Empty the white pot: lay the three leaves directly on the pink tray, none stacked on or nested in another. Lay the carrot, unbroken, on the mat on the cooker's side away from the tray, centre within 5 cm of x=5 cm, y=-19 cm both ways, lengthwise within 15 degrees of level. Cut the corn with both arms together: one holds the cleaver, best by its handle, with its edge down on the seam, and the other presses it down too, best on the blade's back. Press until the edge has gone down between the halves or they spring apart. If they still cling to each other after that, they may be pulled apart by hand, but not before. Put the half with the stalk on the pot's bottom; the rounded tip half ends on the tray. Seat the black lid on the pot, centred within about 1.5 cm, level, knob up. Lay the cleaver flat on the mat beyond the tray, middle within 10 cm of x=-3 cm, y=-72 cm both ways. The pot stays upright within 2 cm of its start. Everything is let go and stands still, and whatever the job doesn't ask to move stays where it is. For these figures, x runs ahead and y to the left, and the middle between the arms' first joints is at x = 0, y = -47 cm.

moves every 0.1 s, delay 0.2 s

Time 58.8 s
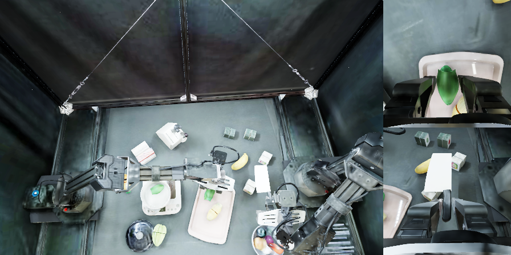C565 R563726281496569572400498497014 L511743293500600499404501528032

L489489464
L485499455
L487504466
L486505468501501502500
L485506466
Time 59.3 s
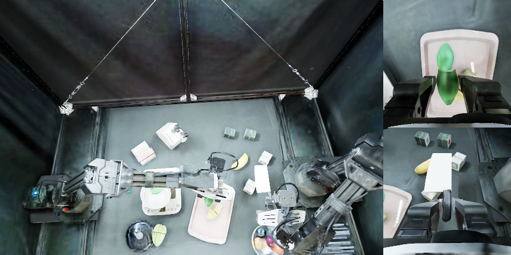C565 R563726281496569572400498497014 L508737283502600499404502527032

L483505461
L486505467
L485510467
L484514468
L486514474
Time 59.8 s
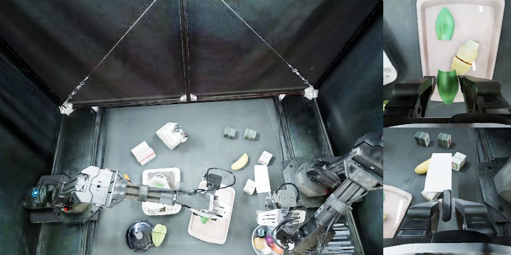C565 R563726281496569572400498497014 L504737268501600499404501528032

L490523482
L493533491
L494537497501500503500
L494538500501500504500
L493530500501500504514
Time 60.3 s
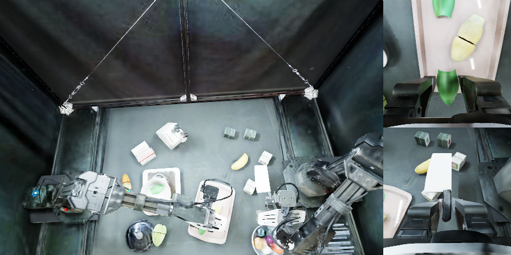C565 R563726281496569572400498497014 L502742260503600499404503528032

L493522500501500504508
L492517500501500504500
L492517500501500504500
L492517500501500504500
L492516500501500504500
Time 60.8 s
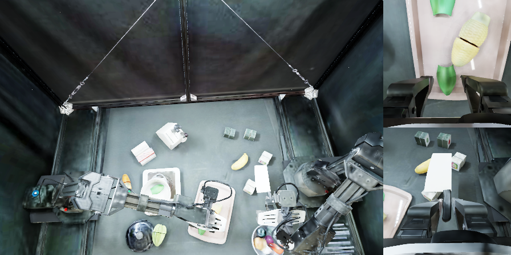C565 R563726281496569572400498497014 L502746260503600499404503528041

L494512500501500503500
L496495499
L497479500
L494459499
L494440498
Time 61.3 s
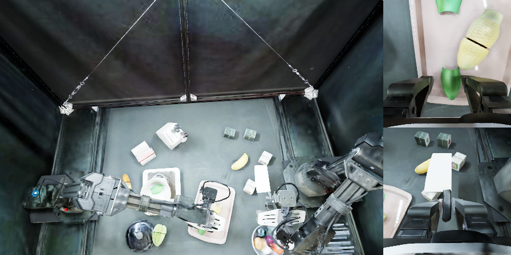C565 R563726281496569572400498497014 L500749261499600500404499528040

L490437501499500497500
L485442505499500497500
L481458511501506499495
L478472516503512502495
L475482521504517504494
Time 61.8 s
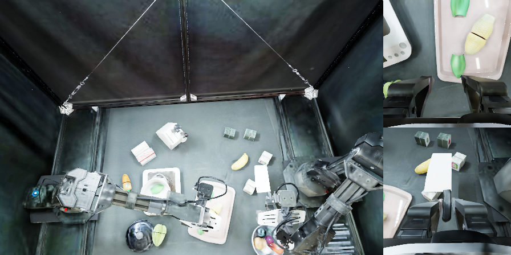C565 R563726281496569572400498497014 L494731261498600500404498529039

L473485525505518505494
L471488530505518505494
L470490532505518505494
L480492523504511503494
L480492523504511502494
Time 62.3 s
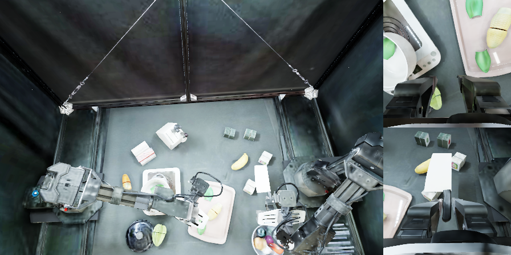C565 R563726281496569572400498497014 L482726269491599507416488553029

L474493526504515504494
L481493521503511502494
L480494524503511503494
L475495527505515504494
L481495521503511502494
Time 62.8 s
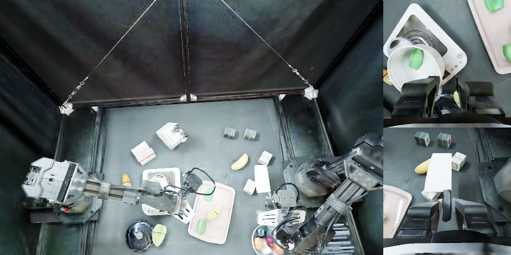C565 R563726281496569572400498497014 L472724277487598515429480568019

L481495522504511502494
L479495523504512503495
L481495522504511503495
L485500519503508502495
L488505517502507502495
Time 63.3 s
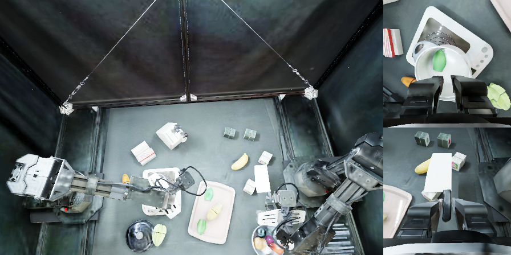C565 R563726281496569572400498497014 L462723286485596523446473579008

L490507515502506501500
L492506513501504501500
L495503509
L498504507
L500505507
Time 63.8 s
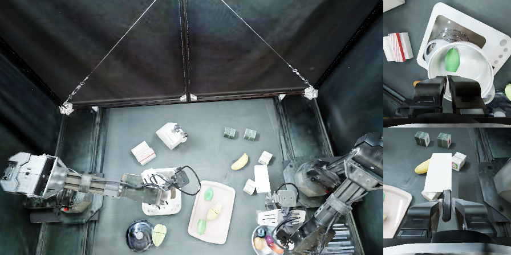C565 R563726281496569572400498497014 L457725291484595526455469584000

L500506507
L499508506
L499509506
L500507506
L500505505
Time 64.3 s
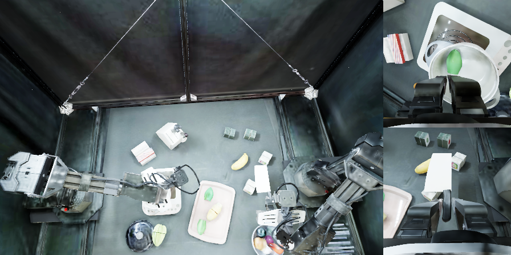C565 R563726281496569572400498497014 L456727292485595526455470584000

L499504504
L499504504
L499503503
L500503503
L500502502
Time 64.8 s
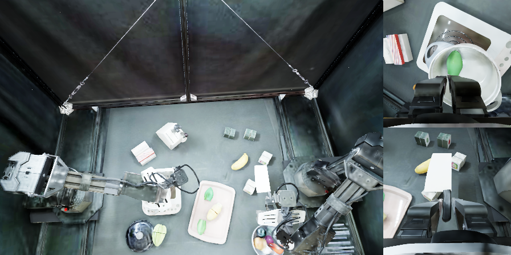C565 R563726281496569572400498497014 L456728292485595526455470584000

hold
hold
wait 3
L499508502
L498516505501499499500
L498520507
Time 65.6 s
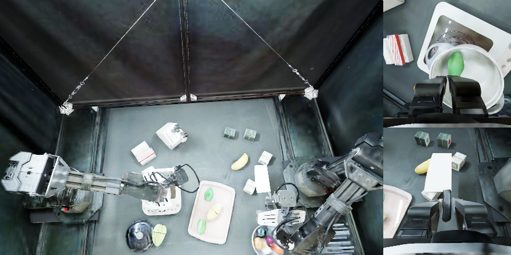C565 R563726281496569572400498497014 L456729293484595527455469584000

L498520507
L498518506
L499517505
L500514503
L499512501
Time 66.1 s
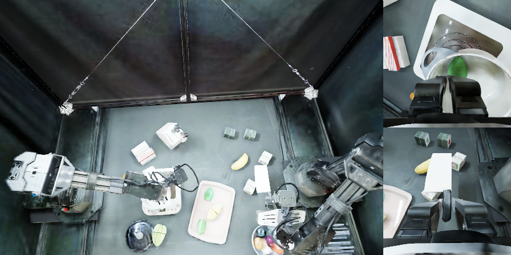C565 R563726281496569572400498497014 L455737296485595527455469583000

L500507495
L502502490499499500500
L503498486496499498506
L504496482493500497506
L506489480487500493518
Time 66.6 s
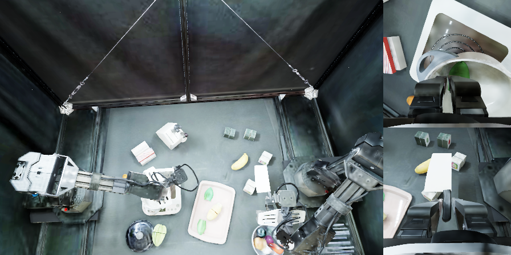C565 R563726281496569572400498497014 L455740296485595527454469583000

L506482481483500490517
L507479482482500489534
L507481485482499489525
L505487489488499493515
L503493493494499496500
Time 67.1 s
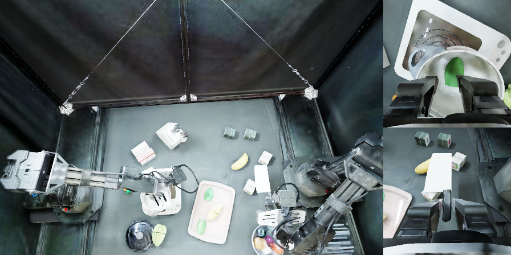C565 R563726281496569572400498497014 L457736289494600508452490587033

L501496496498499498500
L502496498
L501496498
L501496497
L501496499
L501498499
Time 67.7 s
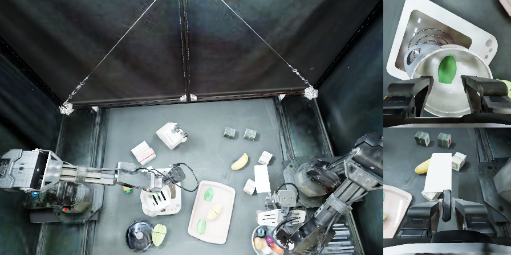C565 R563726281496569572400498497014 L458734287499600501451499587041

hold
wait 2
L500502499502502498500
L499506499503504496500
L499506498503504495500
L499507497504505495500
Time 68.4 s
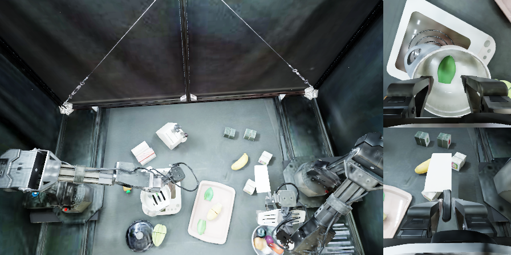C565 R563726281496569572400498497014 L459734287501600501452499588041

L499508497504505495500
L499508497504505495500
L499508498504505496500
L499509498503505496500
L499508498503504497500
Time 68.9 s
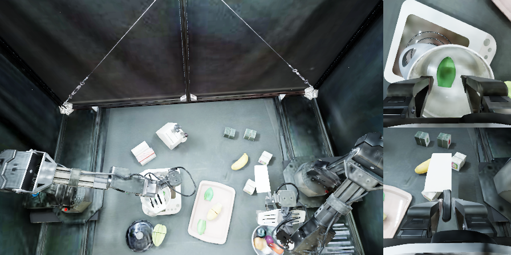C565 R563726281496569572400498497014 L458737287509599506457498590041

L499508499502502498500
L499509499
L500508500
L499510499
L499512500
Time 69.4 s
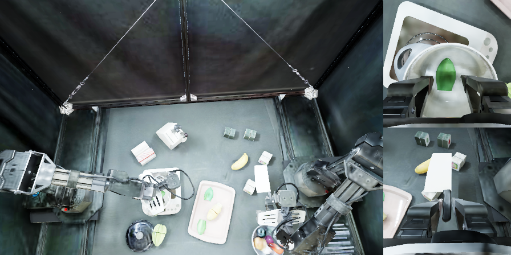C565 R563726281496569572400498497014 L458739287514599509460497592041

L498512500
L496512500
L495512500
L495512500
L494512500
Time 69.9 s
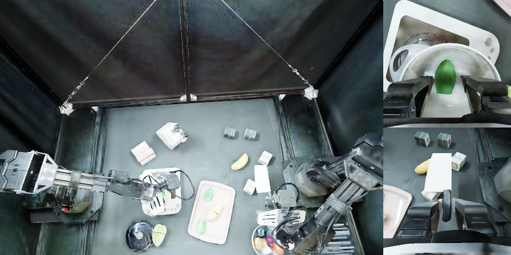C565 R563726281496569572400498497014 L459742287514599509460497592041

L500500500500500500500
L500500500
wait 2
L500501500500500500495
L500501500500500500495
L499501500500500500494
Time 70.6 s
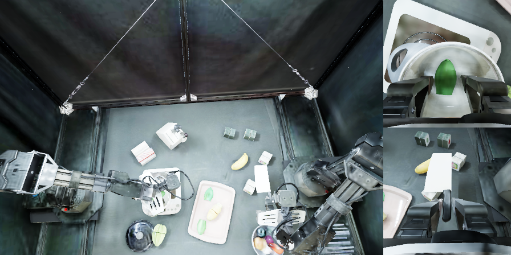C565 R563726281496569572400498497014 L458743287515598509460498592041

L499501500500500500494
L499501500500500500494
L499501500500500501494
L500501500500500500495
L500501500500500500495
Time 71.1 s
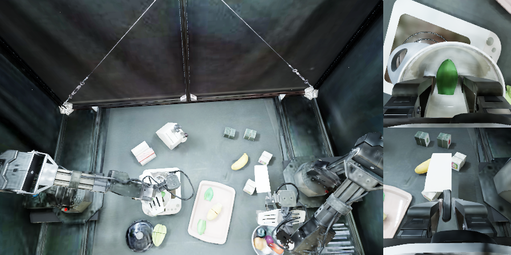C565 R563726281496569572400498497014 L458743287515598509460498592033

L499501500500500500507
hold
hold
hold
hold
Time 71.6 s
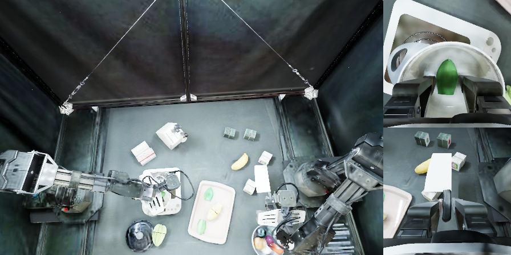C565 R563726281496569572400498497014 L458743287515598509460498592033

L500494500
L500487500
L500472498
L502459495
L509450494
L513447494
L520461496
L523475497
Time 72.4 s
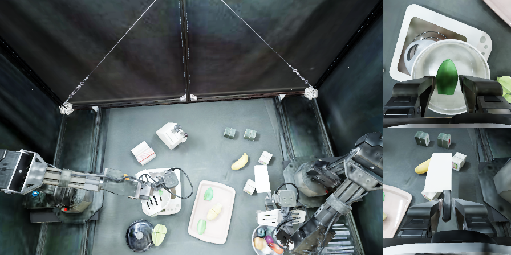C565 R563726281496569572400498497014 L458731286513599509459497591033

L523486498
L520492499
L517493500
L515493501
L514493501
